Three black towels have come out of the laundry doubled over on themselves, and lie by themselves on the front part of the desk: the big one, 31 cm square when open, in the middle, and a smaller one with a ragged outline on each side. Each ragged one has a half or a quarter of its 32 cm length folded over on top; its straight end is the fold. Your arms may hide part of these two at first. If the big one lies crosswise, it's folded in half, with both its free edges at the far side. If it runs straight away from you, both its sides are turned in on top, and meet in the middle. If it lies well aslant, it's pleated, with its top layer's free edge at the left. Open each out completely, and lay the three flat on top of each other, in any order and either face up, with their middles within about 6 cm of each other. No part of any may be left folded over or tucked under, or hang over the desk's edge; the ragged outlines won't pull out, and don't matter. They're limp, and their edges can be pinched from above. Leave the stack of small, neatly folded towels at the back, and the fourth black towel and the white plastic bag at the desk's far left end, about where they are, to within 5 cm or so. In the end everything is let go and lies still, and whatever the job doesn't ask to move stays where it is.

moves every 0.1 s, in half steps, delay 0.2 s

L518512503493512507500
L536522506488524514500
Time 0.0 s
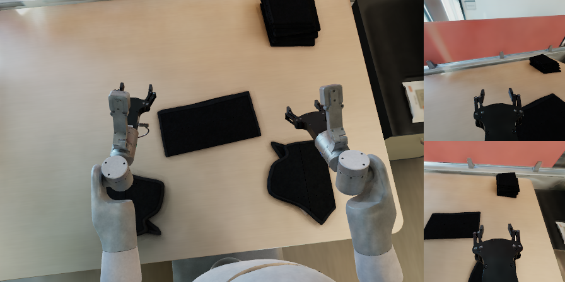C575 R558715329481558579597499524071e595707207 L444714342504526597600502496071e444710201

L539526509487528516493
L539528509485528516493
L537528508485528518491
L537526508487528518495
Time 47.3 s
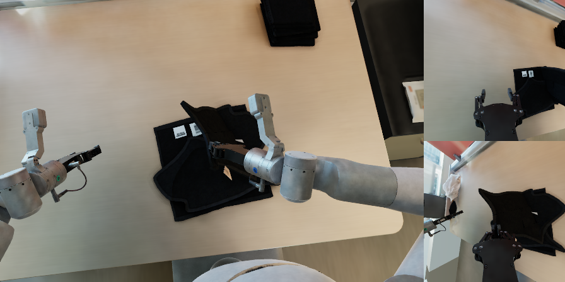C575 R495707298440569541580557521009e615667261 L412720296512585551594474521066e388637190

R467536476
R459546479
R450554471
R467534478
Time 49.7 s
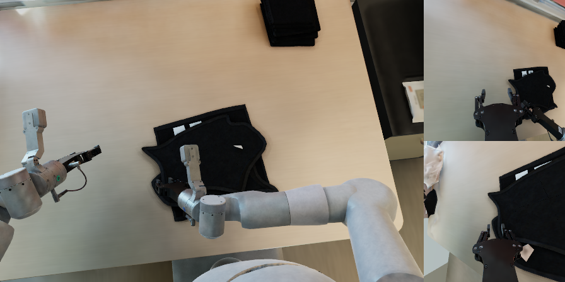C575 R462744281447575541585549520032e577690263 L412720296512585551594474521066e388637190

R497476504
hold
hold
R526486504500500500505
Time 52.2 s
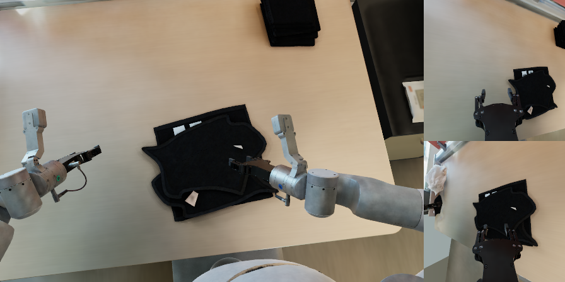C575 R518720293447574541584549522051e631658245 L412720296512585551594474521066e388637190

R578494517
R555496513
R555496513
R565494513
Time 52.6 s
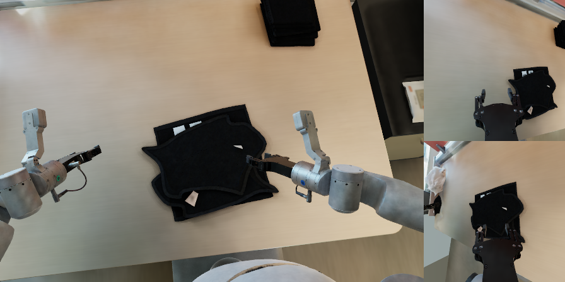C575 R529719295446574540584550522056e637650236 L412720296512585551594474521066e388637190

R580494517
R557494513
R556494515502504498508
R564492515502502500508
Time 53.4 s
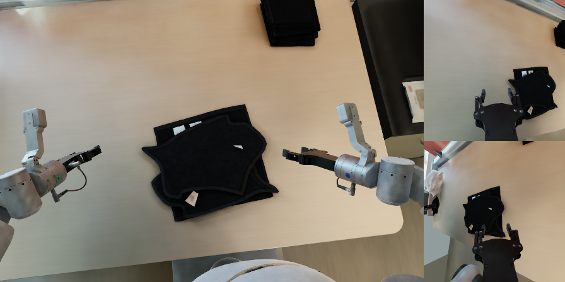C575 R553717299446574540584550521063e641636219 L412720296512585551594474521066e388637190

R574492516
R555494513
R547496512502502498508
R541496509502500500508
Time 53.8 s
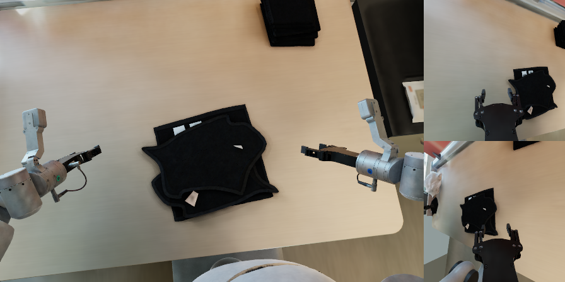C575 R565716301446574540584550521063e642632214 L412720296512585551594474521066e388637190

R539496509500502500506
R532498505
R523498506
R519498505
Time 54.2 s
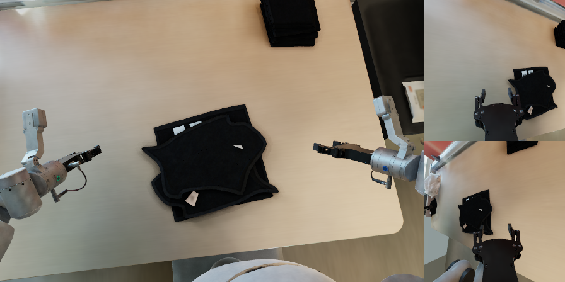C575 R572716302446574541584550521071e641630211 L412720296512585551594474521066e388637190

R518496503
R518496503
R515498505
R515498505
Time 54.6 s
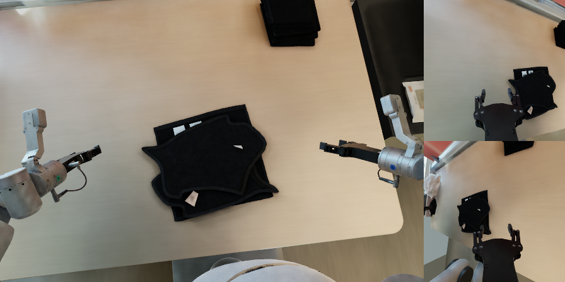C575 R576715302446574541584550521071e641630210 L412720296512585551594474521066e388637190

R510498504
R506498503
hold
hold
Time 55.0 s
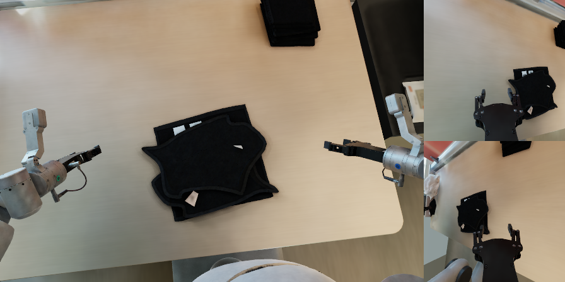C575 R578715303446574541584550521071e641629210 L412720296512585551594474521066e388637190

hold
L529508495502514502500
L559516487503530505500
L551516486500522500500
L547518485500522500500
L561520486503530505500
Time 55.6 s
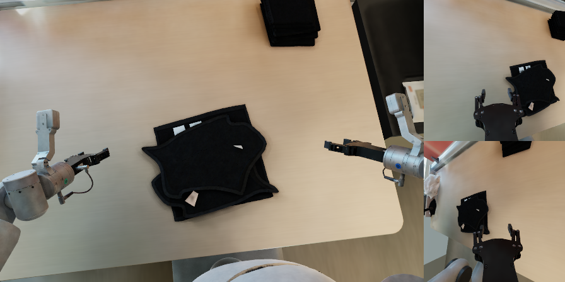C575 R578715303446574541584550521071e641629210 L419722295517585551597476508066e388638190

L549516486502522502500
L549516486502522500500
L559520485504530503500
L549516488500522500500
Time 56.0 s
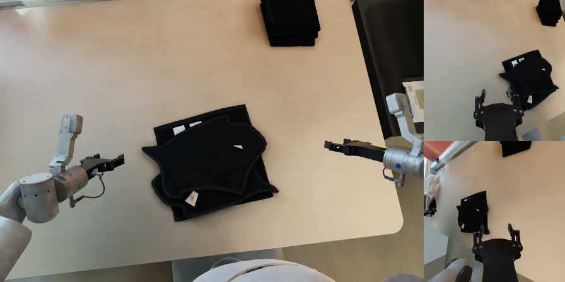C575 R578715303446574541584550521071e641629210 L428725293523584550597479490066e388640192

L549514486500522500494
L561518486504530503494
L549516486502522502495
L549516486502522502500
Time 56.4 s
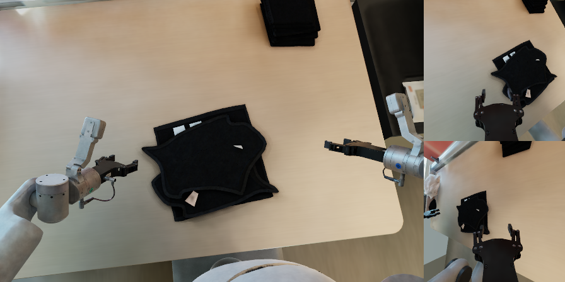C575 R578715303446574541584550521071e641629210 L440728291531583546594481470062e388643194

L561518484504530503500
L549514486502520500500
R477516490500498500489 L540512488502518500495
R453532480500498498489 L546514489502524502495
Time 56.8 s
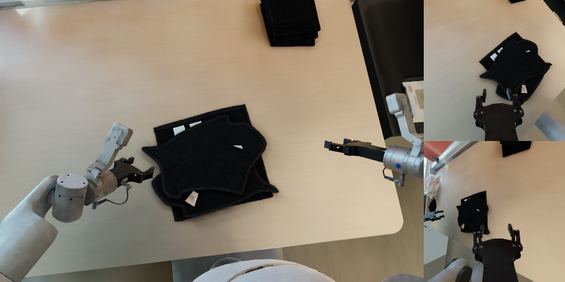C575 R578715303446574541584550521071e641630210 L449730289537583543588484456060e388648197

R442542468496498499492 L553516486502524502500
R440540468496498499486 L550514490504524503500
R440542468496500499487 L553514486502526502500
R440540468496498501492 L551512488502524502500
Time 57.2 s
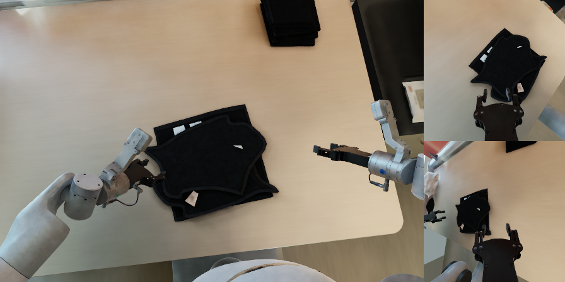C575 R569721300448574542585548521056e642632214 L458733287541583538579487441056e389652201

R440542468496498501486 L551514488502522502494
R440544468498498500488 L553514488502524502494
R441542466498498500492 L551514488504524501500
R441540466496498499486 L546514489504524501500e513534520
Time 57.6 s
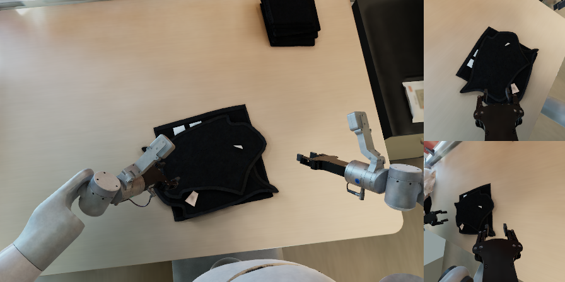C575 R558729295448575541585548522038e641637220 L469736285546583531568490427051e390658206

R437542465496498499487 L551514488502524502500e516536525
R438540468496498499492 L550514490502522502500
R439540466496496501486 L548514490504524503494
R439540466498498502488 L549516488504526503494
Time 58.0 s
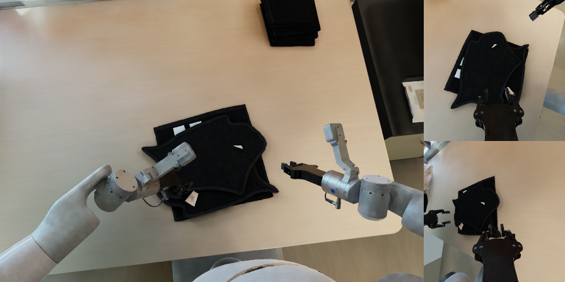C575 R547736291449576541586547521025e640645227 L479739283549583525554493416051e393664212

R443542466496498499492 L549514488502524502500
R441542466496498499486 L548514490502524502500
R446538471498498500488 L544514491504522503500
R452534470496498499495 L540510492502518502500
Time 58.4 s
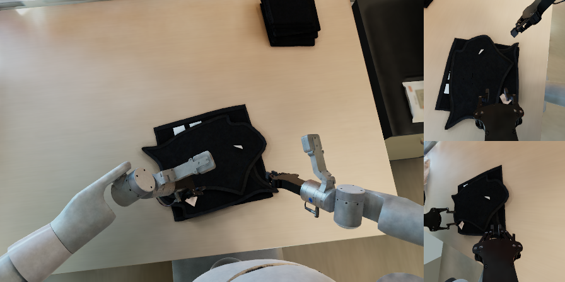C575 R536744286449576540586546522006e636654235 L489742280551584518538497408045e396668218

R463526476 L532508493502514500500
R478514484 L527508496502514500495
R493508491 L525508494502514502495
R501506494 L523506496502512502500
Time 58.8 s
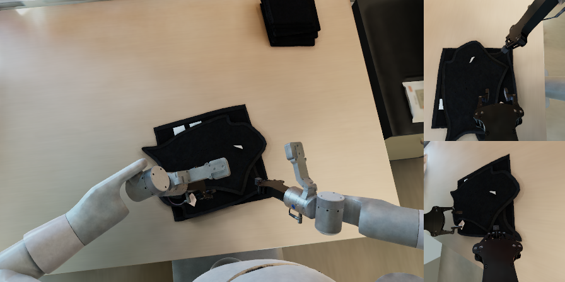C575 R528748282449576539586546522000e633661239 L495744279552584513527498404044e400671224

R501504494 L517506495500508502500
R501504494 L513506496500508500500
R499504494 L513506496502508500500
R499502496 L512506498502506502500
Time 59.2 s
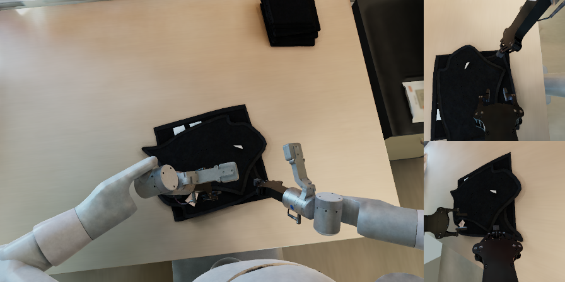C575 R529749282449577539586546522000e633661239 L500745278553584510520499402041e402672228

L515504496500506502500
L511504498
L504502499
hold
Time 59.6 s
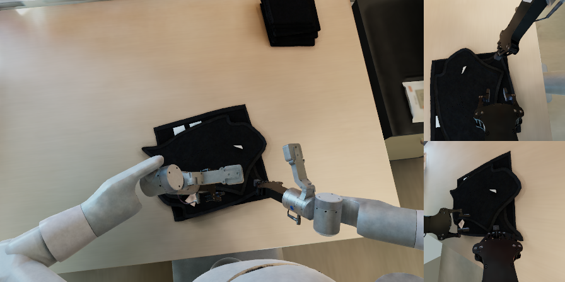C575 R529749282449577539586546522000e633662240 L502746278552585509516500401041e403672230

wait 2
R500514500 L498520500
R502524500 L498536500
R502526500 L498538498
R500522500 L498530498
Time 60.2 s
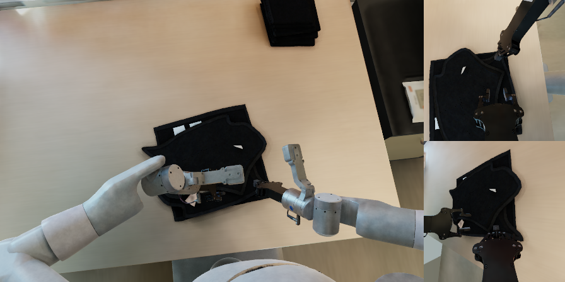C575 R529751282449577538586546522000e632662240 L502749278552585509516501401041e404673230

R500514500 L500520498
R500512500 L500516498
R500514502 L500514498
R500516500 L500516498
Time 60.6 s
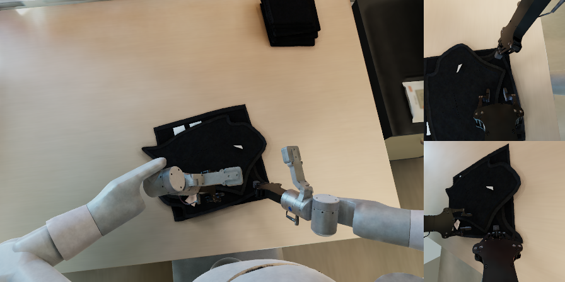C575 R529755281449577538586546522000e631664240 L502753278552585509516500401041e405675230

R500514500 L500516498
R500514502 L498512498500502500460
R500514502 L498508498500502500460
R500510500 L499506492498500500472
